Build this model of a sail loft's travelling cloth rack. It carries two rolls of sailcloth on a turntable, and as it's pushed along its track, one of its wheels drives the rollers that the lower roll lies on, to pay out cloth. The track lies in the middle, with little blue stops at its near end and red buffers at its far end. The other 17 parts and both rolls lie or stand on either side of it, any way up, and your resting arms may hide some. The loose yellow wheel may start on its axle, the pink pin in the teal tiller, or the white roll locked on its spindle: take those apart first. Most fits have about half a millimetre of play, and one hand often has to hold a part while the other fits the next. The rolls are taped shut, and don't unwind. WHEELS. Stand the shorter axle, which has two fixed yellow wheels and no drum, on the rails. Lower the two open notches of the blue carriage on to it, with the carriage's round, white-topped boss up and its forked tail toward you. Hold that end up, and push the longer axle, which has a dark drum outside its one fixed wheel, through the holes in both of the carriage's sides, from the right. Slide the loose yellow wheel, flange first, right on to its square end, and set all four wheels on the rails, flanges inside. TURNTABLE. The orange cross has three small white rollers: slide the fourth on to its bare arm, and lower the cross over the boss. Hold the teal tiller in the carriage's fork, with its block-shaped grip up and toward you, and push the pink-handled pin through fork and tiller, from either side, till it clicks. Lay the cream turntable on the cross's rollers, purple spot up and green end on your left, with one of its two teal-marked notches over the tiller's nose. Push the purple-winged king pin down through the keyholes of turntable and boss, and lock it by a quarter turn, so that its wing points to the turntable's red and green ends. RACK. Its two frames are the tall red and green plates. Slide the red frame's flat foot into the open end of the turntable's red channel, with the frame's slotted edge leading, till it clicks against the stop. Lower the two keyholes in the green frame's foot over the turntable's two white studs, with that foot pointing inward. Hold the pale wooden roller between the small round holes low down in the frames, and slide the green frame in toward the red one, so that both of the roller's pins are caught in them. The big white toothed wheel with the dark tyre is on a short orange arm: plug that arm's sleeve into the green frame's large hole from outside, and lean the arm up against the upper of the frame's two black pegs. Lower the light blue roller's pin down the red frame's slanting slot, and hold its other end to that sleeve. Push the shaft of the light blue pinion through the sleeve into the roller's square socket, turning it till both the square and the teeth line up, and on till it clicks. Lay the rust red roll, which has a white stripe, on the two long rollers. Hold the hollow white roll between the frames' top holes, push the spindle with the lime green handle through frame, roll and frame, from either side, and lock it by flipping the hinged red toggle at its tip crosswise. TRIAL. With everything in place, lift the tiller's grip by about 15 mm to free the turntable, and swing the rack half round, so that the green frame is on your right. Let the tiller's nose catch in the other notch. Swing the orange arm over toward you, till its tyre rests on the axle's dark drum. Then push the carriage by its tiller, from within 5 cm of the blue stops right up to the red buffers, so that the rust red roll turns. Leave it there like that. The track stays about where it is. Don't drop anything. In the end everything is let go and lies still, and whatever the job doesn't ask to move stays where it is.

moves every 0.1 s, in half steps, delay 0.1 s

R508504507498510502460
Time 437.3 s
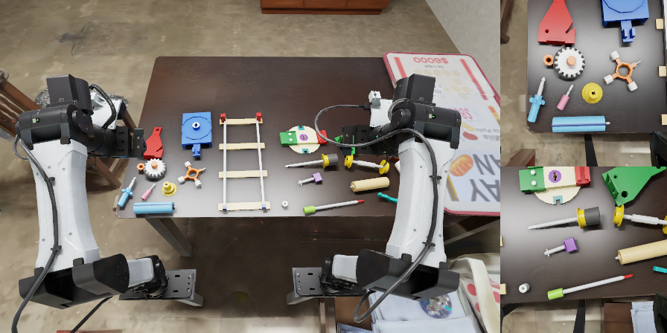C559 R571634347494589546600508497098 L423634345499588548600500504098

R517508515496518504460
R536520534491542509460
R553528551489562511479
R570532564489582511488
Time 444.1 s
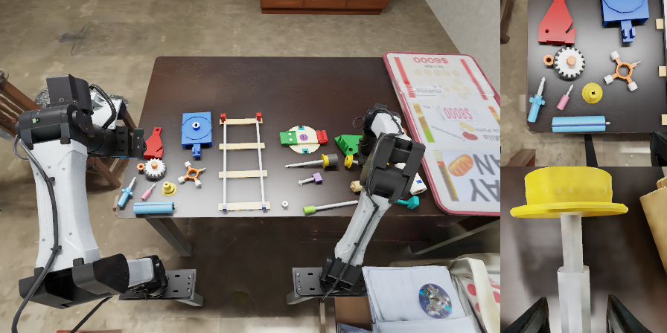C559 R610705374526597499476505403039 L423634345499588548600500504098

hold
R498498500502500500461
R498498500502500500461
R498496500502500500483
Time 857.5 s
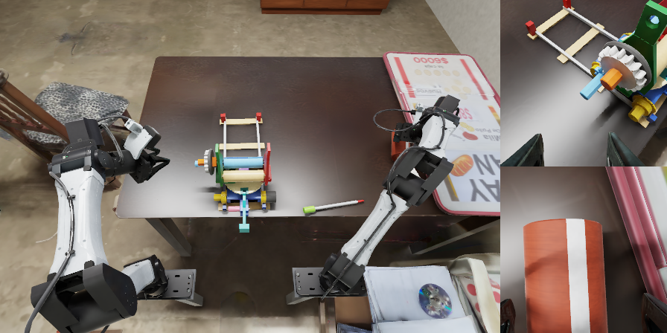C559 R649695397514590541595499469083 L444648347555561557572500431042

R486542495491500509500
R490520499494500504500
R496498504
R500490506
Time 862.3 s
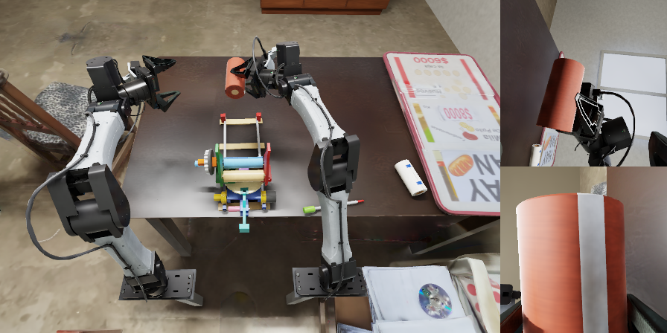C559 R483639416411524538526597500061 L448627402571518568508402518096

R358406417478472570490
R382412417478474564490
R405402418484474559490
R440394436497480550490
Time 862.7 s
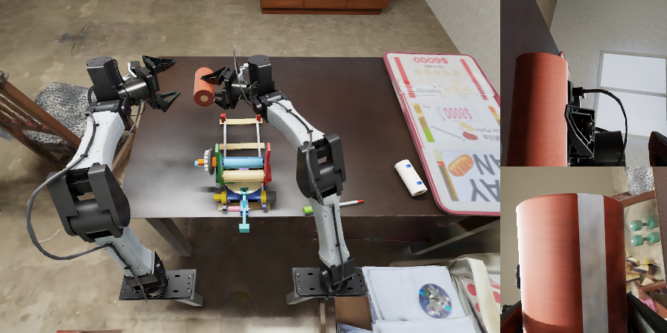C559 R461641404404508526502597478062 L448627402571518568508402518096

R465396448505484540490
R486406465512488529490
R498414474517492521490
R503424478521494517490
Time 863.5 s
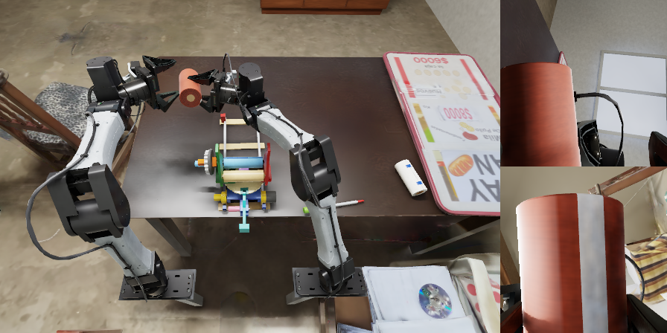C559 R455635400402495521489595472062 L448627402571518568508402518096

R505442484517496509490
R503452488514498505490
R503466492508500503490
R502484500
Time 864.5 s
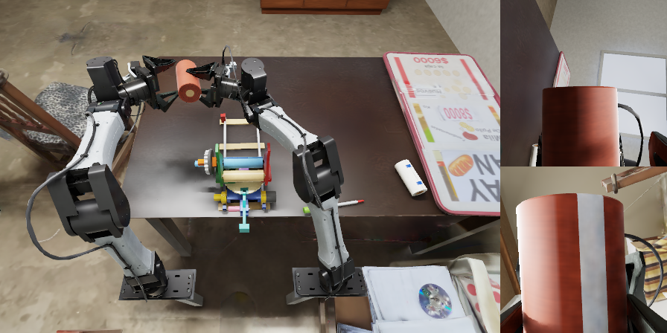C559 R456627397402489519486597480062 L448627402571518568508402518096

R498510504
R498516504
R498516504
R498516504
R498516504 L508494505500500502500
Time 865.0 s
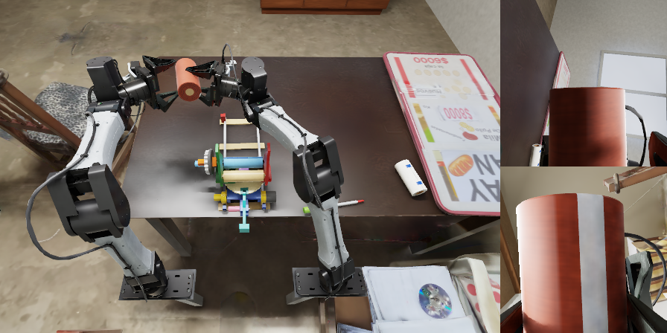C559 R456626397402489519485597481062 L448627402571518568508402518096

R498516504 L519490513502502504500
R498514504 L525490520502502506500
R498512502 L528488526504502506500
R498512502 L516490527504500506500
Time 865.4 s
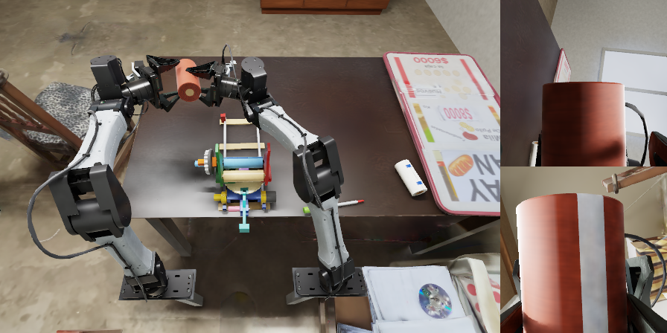C559 R456626397402490519486597480062 L452626403573519566509402518096

R500510504 L510498525502498506500
R500510504 L508500526502496504500
R500510502 L510498527504496504500
R498510502 L510496525504498504500
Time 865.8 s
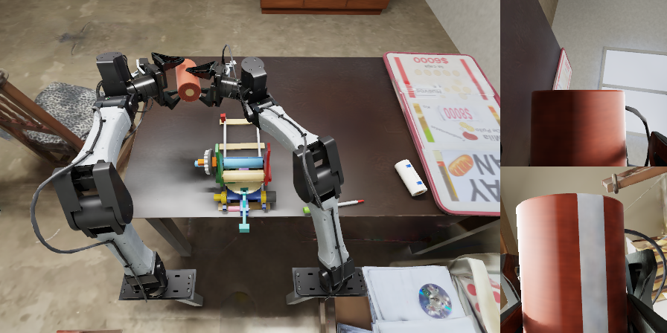C559 R456626397402490519486597480062 L455627405572520566510402519096

R498510502 L508494528506498504500
R498510502 L508490528506498504500
R500510502 L508490526506498504500
R500508502 L505488522506498502500
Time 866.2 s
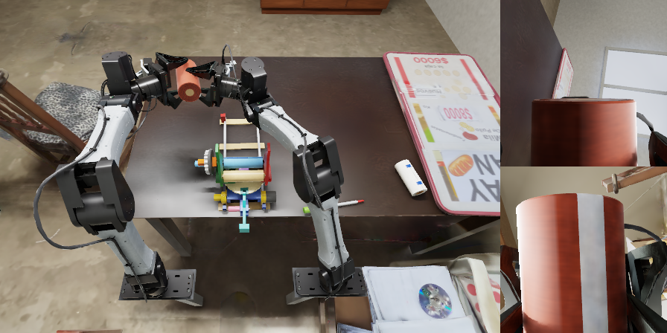C559 R456626397402490519486597480062 L456628407572521566510402519096

R500510502 L501490518506498502500
R498510502 L497488516506496502500
R498508502 L497488516506496502500
R500508502 L497488516506498502500
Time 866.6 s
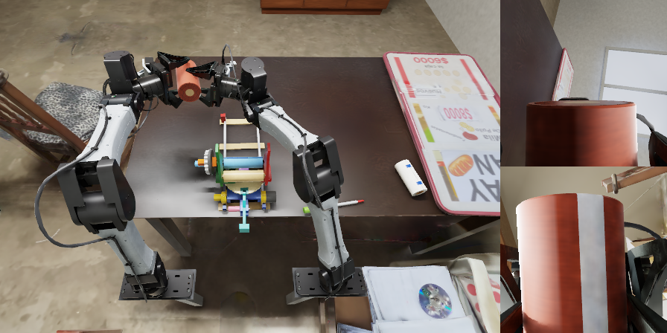C559 R456627398402490519486597480062 L457628407572521566510402519096

L499488514506498502500
L501490510
L500492504
L500494502
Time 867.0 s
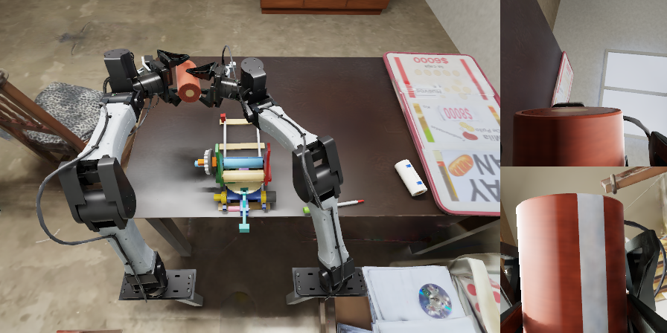C559 R456627398402490519486597479062 L456628409571520567511402518096

L500494502
hold
hold
hold
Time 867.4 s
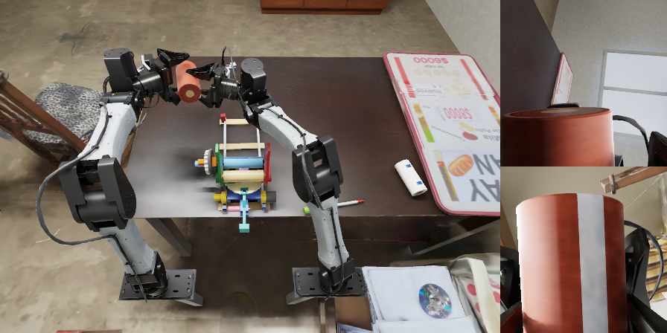C559 R456628398402490519486597479062 L456627409571520567511402517096

hold
R500496498
R500496498 L492500497
R500496500 L485498491
R500494500 L483498491
R500494500 L483498487
R500494500 L483496483
R500494500 L479496477
R500496500 L479496477
R500494500 L480494473
R500496500 L484494469
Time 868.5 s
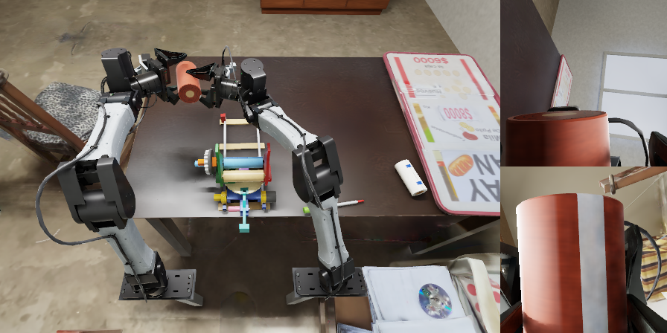C559 R456628398402491519487597479062 L454627409570519569511402517096

R500496500 L488494469
R500496500 L490494469
R500496500 L494494468
R500496500 L496494470
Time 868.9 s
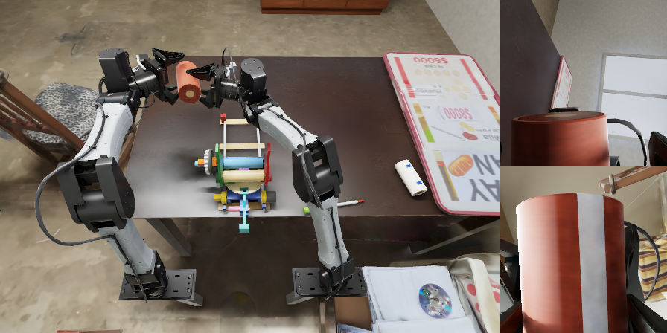C559 R456628398402491519487597479062 L453627409570519568511402517096

R500496500 L496494474
R500496500 L499494480
R500496500 L501500488
R500496500 L502506496
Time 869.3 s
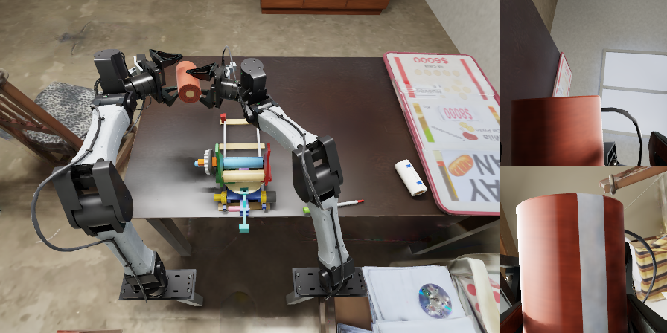C559 R456628398402491519487597479062 L453625405572519567511402516096

R500496500 L500508500
R500496500 L498506502
R500496500 L498504502
R500496500 L498502502
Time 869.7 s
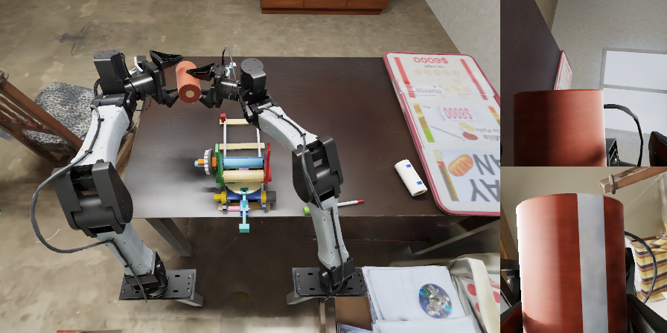C559 R456628398402490519487597479062 L453626405572519567511402517096

R500496500 L498502502
R502496500 L498502502
R502496500 L498502502
hold
R500496500
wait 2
R500496500
L496508500500498498500
L492512499498498496500
L492514501498498494500
L494500504502498494500
L509490509506500494500
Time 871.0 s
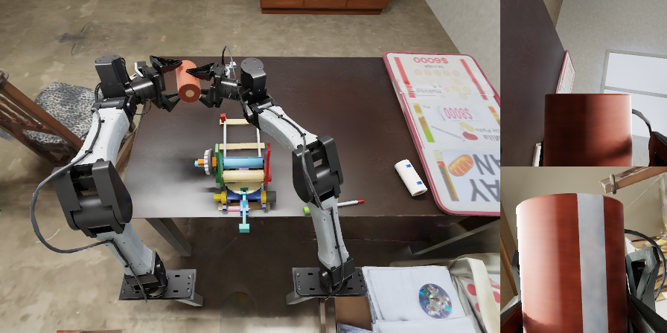C559 R456628398402490519486597479062 L451630405571521567509403521096

L519488513508502495500
L521488515508502497500
L519494517
L523498521
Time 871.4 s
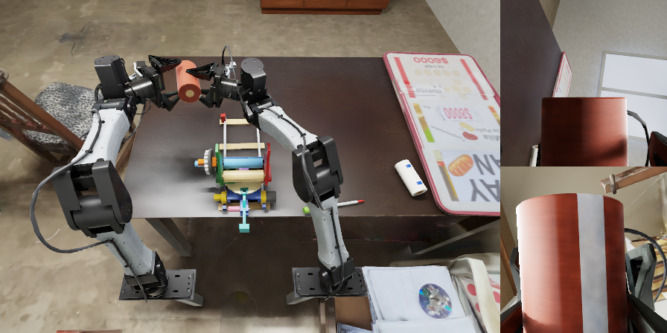C559 R456628398402490519486597479062 L451629405571519568508402520096

L525500522
L526502526
L524504531
L520504533
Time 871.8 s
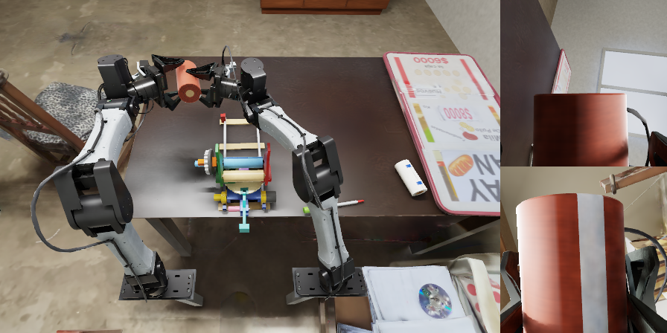C559 R456628398402490519486597479062 L454629405572519566508402519096

L514500529
L510492527504496500500
L508488526506496500500
L508488526506496500500
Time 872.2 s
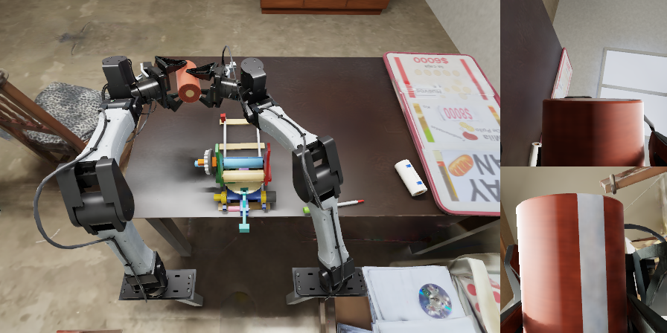C559 R456628398402490519486597479062 L455631406573520566508402521096

L510490523506496500500
L507492520
L505494512
L501494508
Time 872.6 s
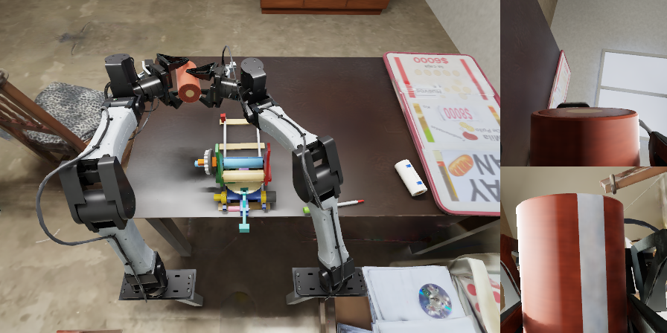C559 R456628398402490519486597479062 L456630409572518567507402519096

L498496504
hold
hold
hold
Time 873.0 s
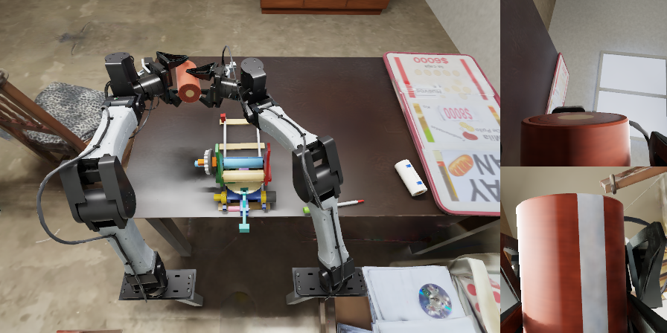C559 R456628398402490519486597479062 L456629409571518568507402518096

hold
L500502498500502500460
L500502498500502500460
L500502498500502500460
L502504498498502500460
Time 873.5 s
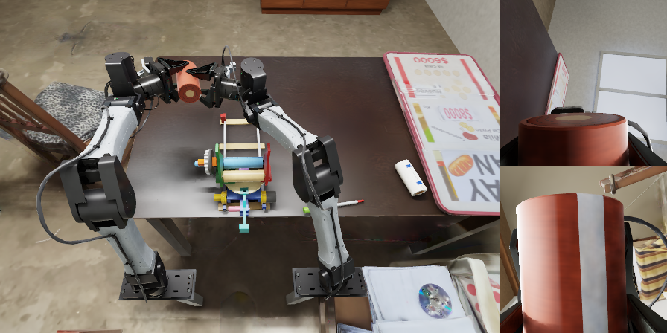C559 R456628398402490519487597479062 L456629409571517568507402518061

L502504498498502500460
L502504498498502500460
hold
hold
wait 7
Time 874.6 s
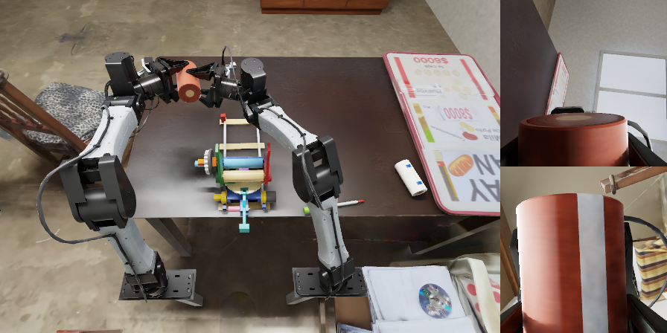C559 R456628398402490519486597479062 L456629410571518568507402518061

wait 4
R500508502500500500525
R498516504498500498525
R498516504498500498522
R498518504 L498494500
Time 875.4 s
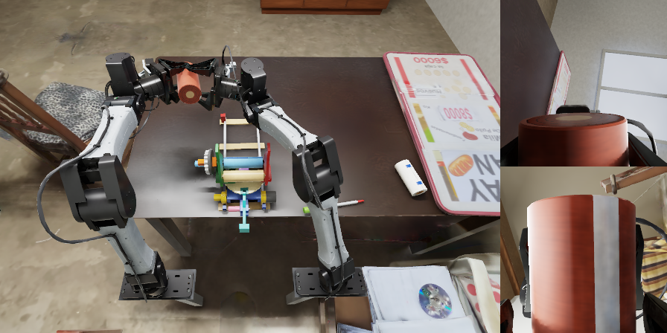C559 R456627398402490519486597479085 L456631409572519567508402520061

R498518504 L498490502
R498518504 L498490502
R498518504 L498490502
R498516504 L498490502
R512516501 L498490502
R528514496 L498490502
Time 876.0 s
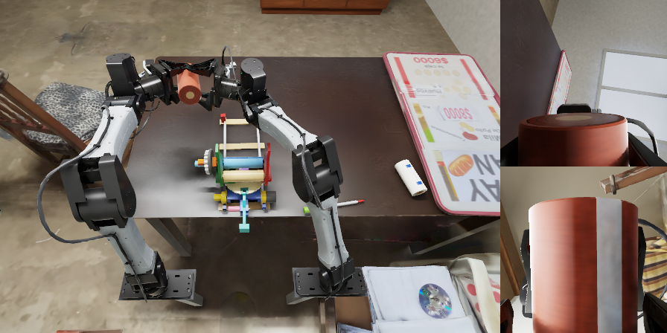C559 R456628398402490519486597479085 L456631409572519567508402520061

R544512493 L498490502
R559512490 L498492502
R565492484506502498500 L498494500
R567474480512502495500 L498492500
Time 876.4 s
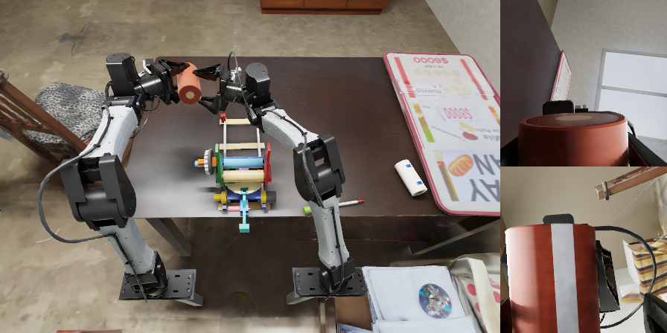C559 R462636400403494522488596475085 L456630409572519567508402519061

R573458481525506490500 L508492494505500508490
R581448483535510486500 L515490487509502515490
R603456483544516473500 L536484462518510535490
R621470486548522465500 L554478436525516552490
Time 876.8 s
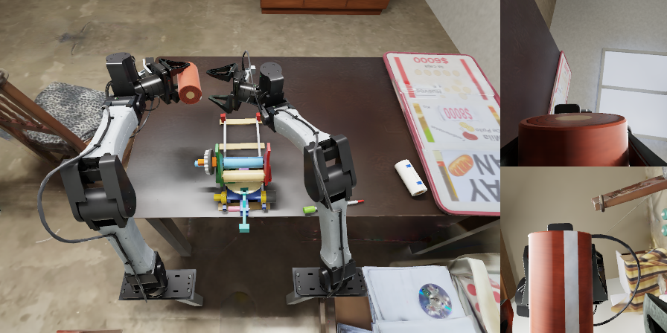C559 R473633402404496528493599489085 L457631409573520566512402515061

R637488481553524455500 L564468408534524568490
R645502477555524446500 L563454386541528576490
R648516464554522440500 L554458370545534581490
R645524453552520435500 L545476363541538584490
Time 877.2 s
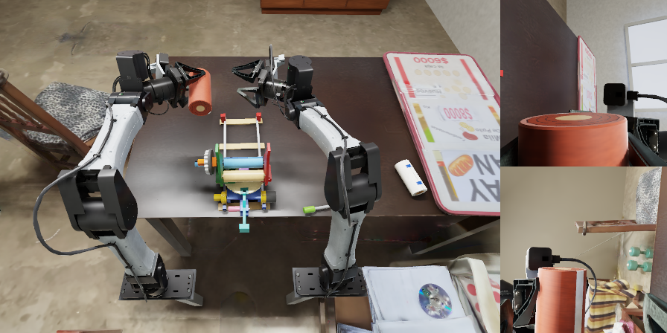C559 R496630402409507540515597517085 L469625396574530560542410493061

R640532437548514431500 L537496353537544584490
R635536425546510429500 L528512346535550584490
R628542410541504427500 L519518332533556582490
R624550398539500427500 L513516325533560580490
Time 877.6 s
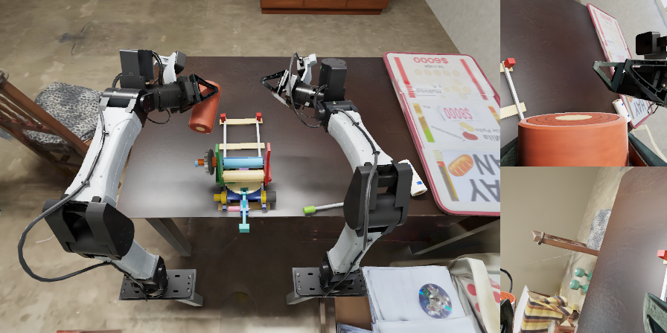C559 R519633396418523552546580538085 L477622376573546551566435463061

R613554385533494426500 L504514317533566576490
R606558375531490426500 L496516314531570572490
R593560364525484428500 L501532334526572566490
R583566354521480428500 L511550355522574563490
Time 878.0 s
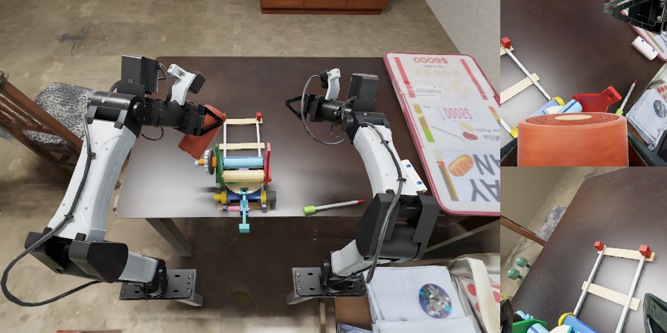C559 R538638382429539559570550551085 L480622353570560538565468431061

R568568347518476433500 L538576397516574557490
R556570344514472435500 L554594434511570551490
R539566353509470445500 L564604460507564544490
R523560366505470454500 L563616476503556540490
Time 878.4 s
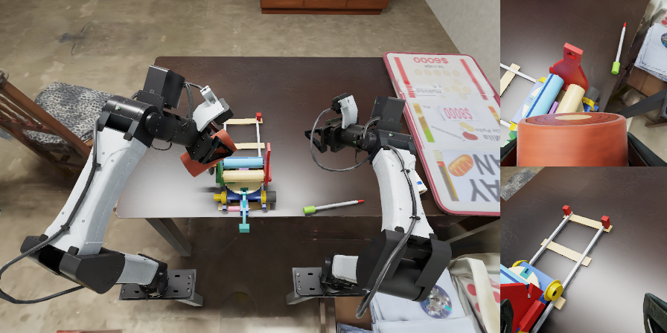C559 R550644364440553559577518562085 L492629341567571521539489409061

R509552393498474468500 L559618476502550538490
R498546412495480478500 L560608474506548534490
R492536436491486489500 L556596472508546530490
R489530449490492497500 L552592471510544527490
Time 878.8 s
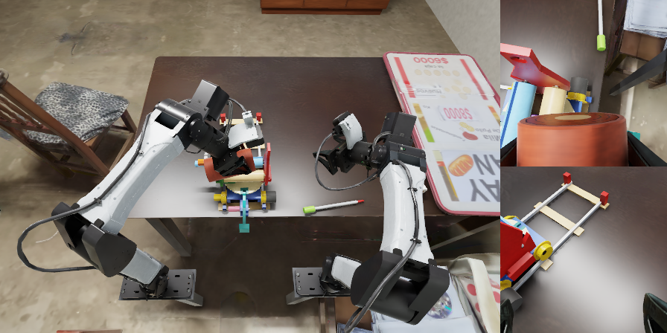C559 R553648355443560556572503570085 L504644338560580506516496401061

R489522457490496501500 L533578476506534524490
R489520461488498503500 L519564479503526520490
R489518461488500505500 L501544486501516516490
R490518463488500505500 L491534487499510514490
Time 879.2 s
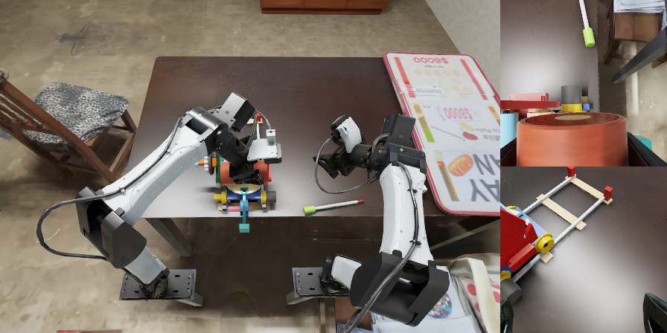C559 R553649353443562554570502571085 L511651336556583502502501400061

R490514469490500505500 L485530485497506512490
R493508480492500505500 L485530483495506512490
R495506490 L483530483493504512490
R498502496 L485524483493504510490
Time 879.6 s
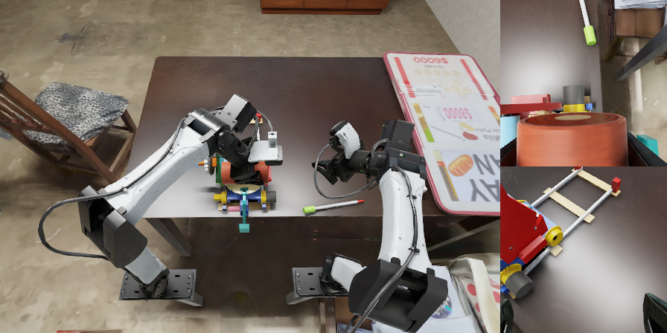C559 R552651350443563552570506571085 L510653336555584502500503400061

L489518485493502508490
L489514485493502508490
L491510489494500506490
L494506492
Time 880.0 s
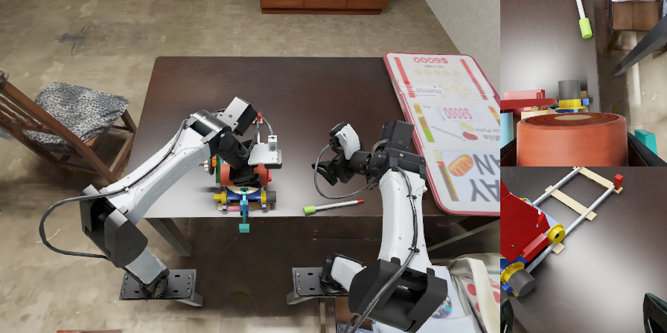C559 R552651349442564552570507571085 L509655334552585500498501400061

L496502496
hold
hold
hold
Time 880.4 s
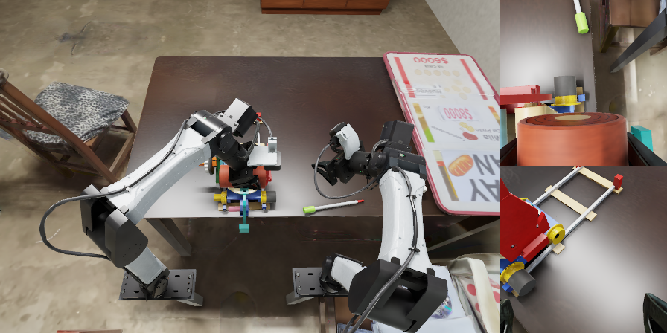C559 R552651349442564552570507571085 L509655334551586499499500400061

hold
L501502508500496498490
L501504516500494498490
L504506524502492498490
L506506532504490498490
L509510542504490496490
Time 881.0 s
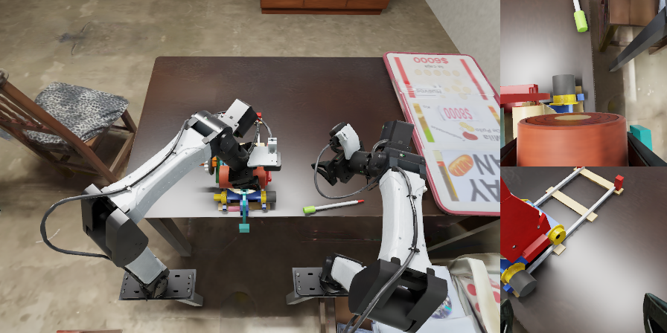C559 R551651349442563551570507571085 L509657334550587498499499400061

L509510550506490496490
L508512560506492494490
L504510566508492494490
L504506568507494492490
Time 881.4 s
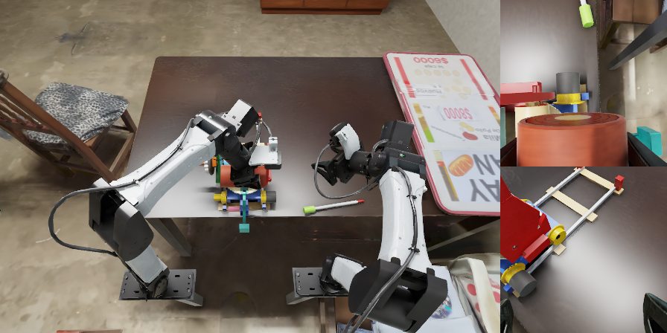C559 R551651349442563551570507571085 L509661338548588498502496400061

L508498570509498491490
L510492569511500489490
L512488569513500487490
L512490557513500487490
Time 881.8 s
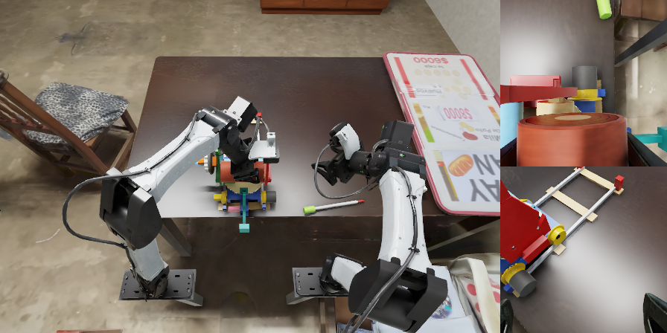C559 R551651349442563551570507571085 L508665345547588498504496400061

L513492551511500487490
L513492545511502487490
L513492543511502487490
L512490537509500489490
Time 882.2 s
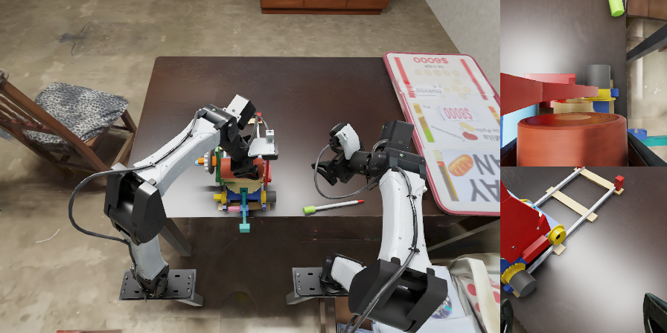C559 R551651349442563551570507571085 L508667348548588500504498400061

L512494535507500490490
L510500533505500490490
L510502533505500492490
L510506531505500492490
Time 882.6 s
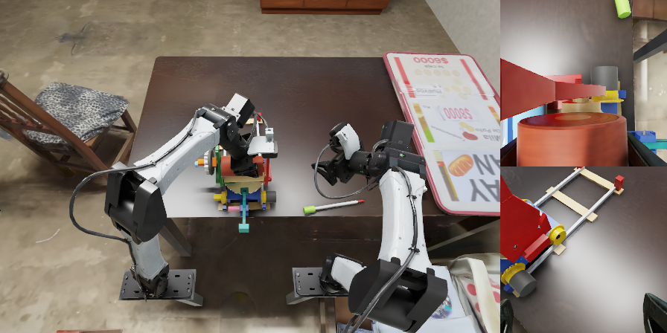C559 R551651349442563551570507571085 L508667350549587501504499400061

L510510529503502492490
L510508523502502494490
L509508519502502494490
L509506515500502494490
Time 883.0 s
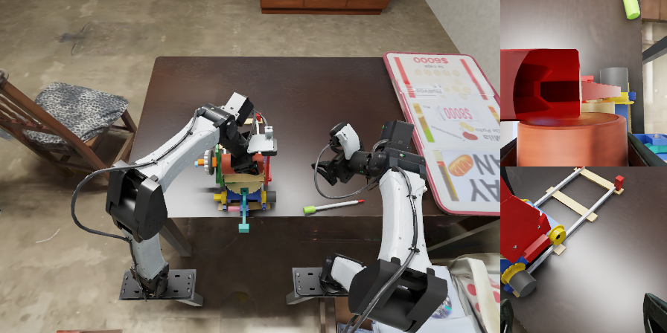C559 R551651349442563551570507571085 L508668353550587503504501400061

L509504513
L509502511
L509502511500502494490
L509500509
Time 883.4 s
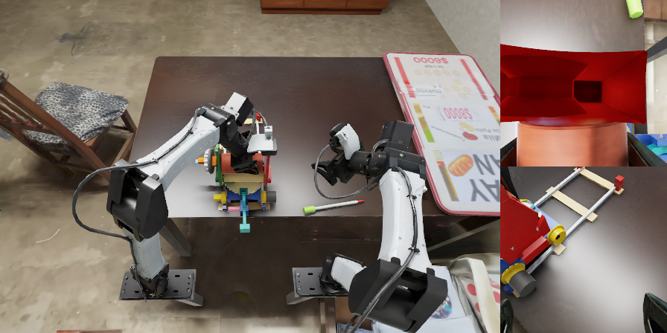C559 R551651349442563551570507571085 L508669354550587503504501400061

L508498503
L508498501
L506498502
L504498502
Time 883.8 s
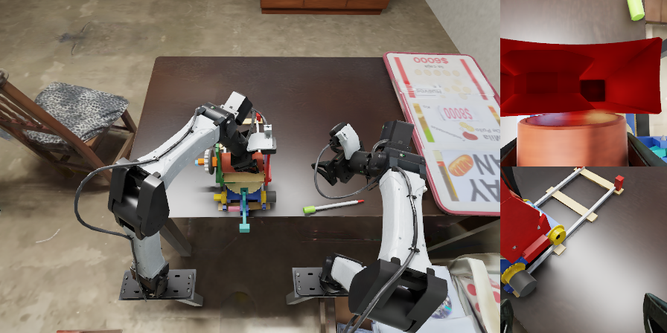C559 R551651349442563551570507571085 L508669354551586502504500400061

L504498502
L504498502
L504498502
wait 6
R510500507502502500486 L500500500500500500526
R521498515502504500486 L500500500500500500526
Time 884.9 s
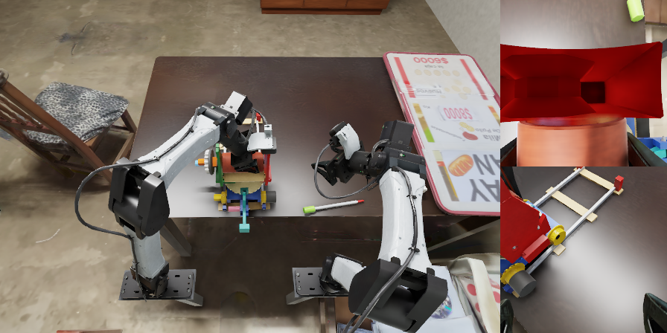C559 R552651349442563552570507571080 L509669354552586502504500400063

R534498524500506500492 L500500500500500500523
R540498528500508498500 L496496498
R542500525502506498500 L494492496
R541502521502506496500 L494492496
